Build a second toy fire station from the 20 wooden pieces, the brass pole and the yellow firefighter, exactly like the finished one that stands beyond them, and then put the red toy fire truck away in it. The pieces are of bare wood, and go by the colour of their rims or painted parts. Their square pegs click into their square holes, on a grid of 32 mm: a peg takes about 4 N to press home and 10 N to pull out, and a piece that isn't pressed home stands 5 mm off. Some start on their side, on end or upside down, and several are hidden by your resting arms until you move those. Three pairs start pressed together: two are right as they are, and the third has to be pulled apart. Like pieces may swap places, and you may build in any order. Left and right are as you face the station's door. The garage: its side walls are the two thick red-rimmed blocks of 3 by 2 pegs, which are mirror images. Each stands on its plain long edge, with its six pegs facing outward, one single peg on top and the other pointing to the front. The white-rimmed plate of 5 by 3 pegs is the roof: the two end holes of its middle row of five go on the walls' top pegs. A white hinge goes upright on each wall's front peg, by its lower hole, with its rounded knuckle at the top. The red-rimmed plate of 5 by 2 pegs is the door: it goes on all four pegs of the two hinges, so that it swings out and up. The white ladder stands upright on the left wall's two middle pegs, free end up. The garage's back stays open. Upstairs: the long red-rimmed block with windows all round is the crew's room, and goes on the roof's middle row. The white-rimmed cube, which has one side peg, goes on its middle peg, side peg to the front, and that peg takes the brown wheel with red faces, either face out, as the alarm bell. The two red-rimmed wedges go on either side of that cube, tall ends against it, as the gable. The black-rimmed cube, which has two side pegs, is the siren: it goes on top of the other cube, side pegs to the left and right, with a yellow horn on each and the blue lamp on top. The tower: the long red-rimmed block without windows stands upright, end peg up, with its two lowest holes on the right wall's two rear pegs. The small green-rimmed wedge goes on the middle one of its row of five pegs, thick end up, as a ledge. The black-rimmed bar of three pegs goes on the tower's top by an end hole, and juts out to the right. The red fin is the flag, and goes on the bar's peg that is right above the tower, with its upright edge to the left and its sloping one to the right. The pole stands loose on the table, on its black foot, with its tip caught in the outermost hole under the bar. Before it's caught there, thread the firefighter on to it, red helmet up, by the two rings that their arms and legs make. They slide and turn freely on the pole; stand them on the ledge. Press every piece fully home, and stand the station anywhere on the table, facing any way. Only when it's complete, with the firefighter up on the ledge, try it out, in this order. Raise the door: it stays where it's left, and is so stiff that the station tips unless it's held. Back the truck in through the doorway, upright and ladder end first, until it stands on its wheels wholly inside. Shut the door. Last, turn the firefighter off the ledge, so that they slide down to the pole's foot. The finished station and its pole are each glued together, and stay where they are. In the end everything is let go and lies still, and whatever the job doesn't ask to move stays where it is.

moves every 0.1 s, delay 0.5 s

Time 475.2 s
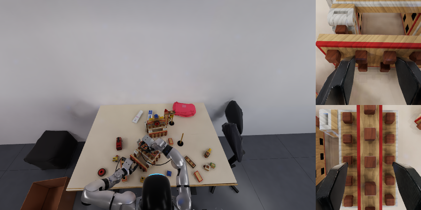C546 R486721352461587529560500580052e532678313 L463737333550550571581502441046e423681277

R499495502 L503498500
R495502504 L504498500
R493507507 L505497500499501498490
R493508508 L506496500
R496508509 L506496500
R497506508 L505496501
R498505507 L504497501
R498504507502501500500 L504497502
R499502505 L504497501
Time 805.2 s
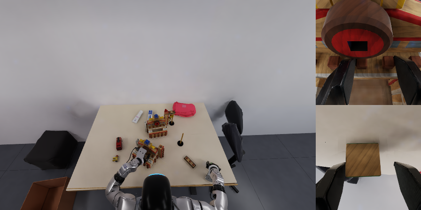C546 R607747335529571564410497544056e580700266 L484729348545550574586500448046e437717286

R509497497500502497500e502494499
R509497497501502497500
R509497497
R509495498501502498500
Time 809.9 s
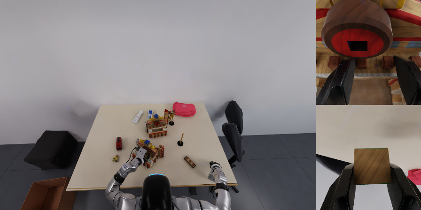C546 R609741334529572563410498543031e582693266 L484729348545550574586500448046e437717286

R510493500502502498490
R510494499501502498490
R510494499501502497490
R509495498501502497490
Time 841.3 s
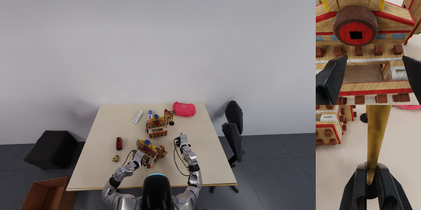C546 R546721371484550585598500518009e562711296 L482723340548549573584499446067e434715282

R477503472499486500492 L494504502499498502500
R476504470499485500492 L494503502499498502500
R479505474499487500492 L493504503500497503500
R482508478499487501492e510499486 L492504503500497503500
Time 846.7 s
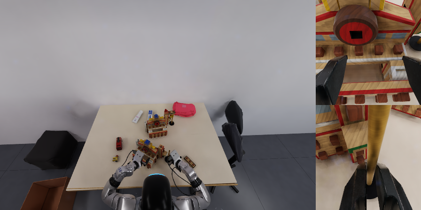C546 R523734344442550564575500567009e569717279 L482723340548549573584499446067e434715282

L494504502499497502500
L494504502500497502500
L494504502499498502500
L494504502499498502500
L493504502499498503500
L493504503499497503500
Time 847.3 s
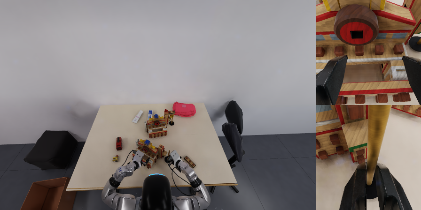C546 R523734344442550564574500567009e569717278 L482723340547549573584499446067e434715282

L493504503500497503500
L493504503500497503500
L493505502499497503500
L493504502499497502500
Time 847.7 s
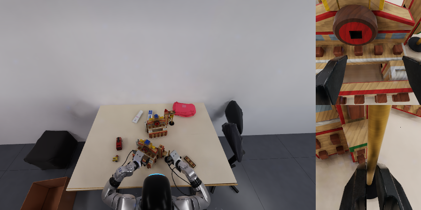C546 R523734344442550564574500567009e569717278 L482723340548549573584498446067e434716281

L494504502499497502500
L493504502499497502500
L493504502499497502500
R500501500 L494504502499498502500
R500502500 L494505502499498502500
R500502500 L493505502499497503500
R500503500 L493505502499497503500
L493505502499497503500
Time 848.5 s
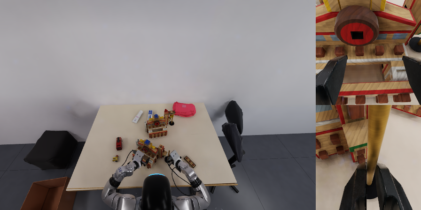C546 R523734344442550564574500567009e569717278 L482723340547549573584499446067e434716282

L493505502499498503500
L493504502499497503500
L493505502499497503500
L493505502499497503500
L494504502499498502500
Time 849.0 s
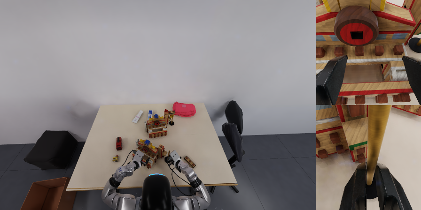C546 R523735344442550564574500567009e569717278 L482723340548549573584499446067e434716282

L494504502499498502500
L494504502499498502500
L493504502499497502500
L493504502499497502500
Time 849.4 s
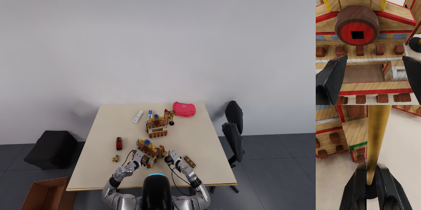C546 R522735344442550564574500567009e569717278 L482723340547549573584499446067e434715282

L493504503500497503500
L493504502499497503500
L493504503499497503500
R500500500500500500521 L486491505502494501500
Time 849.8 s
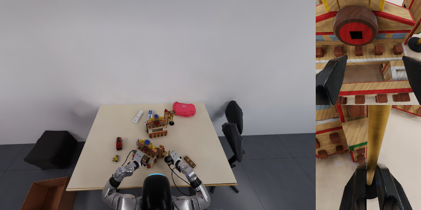C546 R522735344442550564574500567009e569717278 L482723340548549573584499446067e434715282

R500500500500500500521 L479479508504490500500
R500500500500500500516 L478477508505490500500
R502498498 L478477512506489499500
R504497496 L475476517507486499500
R504495495 L474475520507485498500
R505492493 L472476521507484498500
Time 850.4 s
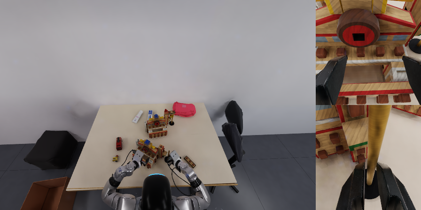C546 R522735344442550564574500567019e569717278 L481721341546547575585499448067e433715282

R506491491 L470476523507482497500
R506491492 L472479520506484498500
R507490491 L470480519506483497500
R509489489 L467479520507482497500
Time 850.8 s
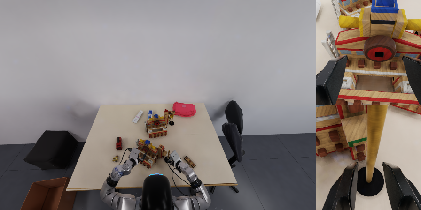C546 R523735343442550564575500567029e570717277 L475711345539539583591501458067e432713283

R508490490 L469482518506484497500
R503491495 L466482517506482497505
R500494498 L463481517506480496505
R500498499 L468484514505483497500
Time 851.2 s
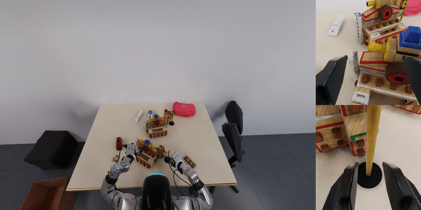C546 R526733341442550564575500567029e572716275 L468703351527530592596499472067e432711285

L465485513504482496500
L460484512505480495500
L467488510504483496500
L465490508504482496500
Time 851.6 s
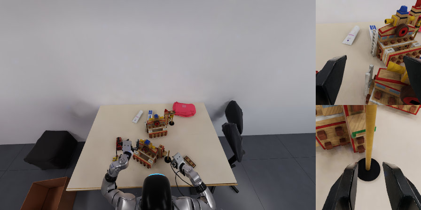C546 R528731338442550565575500567029e573714272 L460695356513521597599495488070e433710287

L461489508504480494500
L454488507504476492500
L452489506504475492500
L453494503503475492505
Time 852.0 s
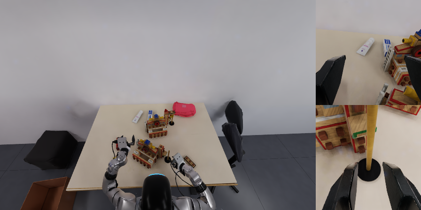C546 R528731338442550564574500567029e573714272 L451689360497513599599488504071e434709290

L454497501502475492505
L456501498501476491500
L456502496501476491500
L459507493499476490500
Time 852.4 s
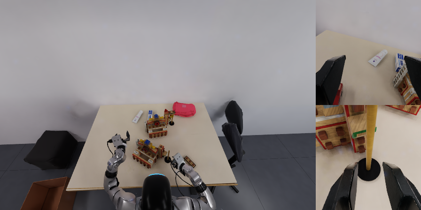C546 R528731338442550564574500567029e574714272 L440685363478509597595479523071e435709292

L462511492498476490500
L466516490497476490500
L468518489496476490500
L473522487494477490500
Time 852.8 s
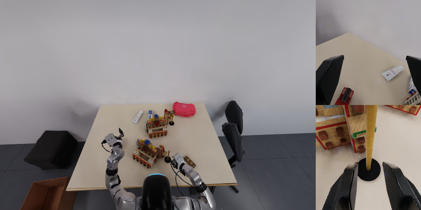C546 R528731338442550564574500567029e574714272 L428683364458509590585468542076e437709294

L476524486494478489500
L482528485492479489500
L485529484491479489500
L492532483489480490500
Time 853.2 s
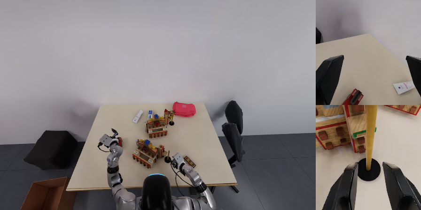C546 R528731338442550564574500567029e574714272 L417686362439516578566457561076e439710296

L496534483488480490500
L502535483487481490500
L506535483486482490500
L502522485489488495500
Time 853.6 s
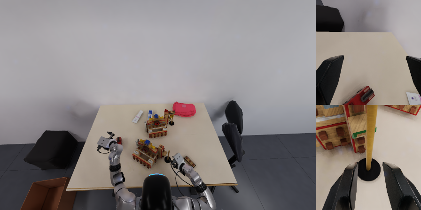C546 R528731338442550564574500567029e574714272 L410696358425533558539452578076e444711298

L503521484487489497500
L511523486486490496500e529499507
L516523489486492496500
L514521487486493498500
